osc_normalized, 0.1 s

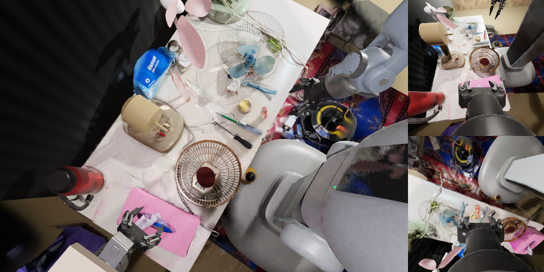R 187 -231 184, 30 18 -94, -43 90 3, 69. L 347 280 210, -4 -47 -88, -100 9 0, 74. Camera 274 124 1071, 9 -14 -99, -84 -55 0

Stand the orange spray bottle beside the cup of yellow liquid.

done
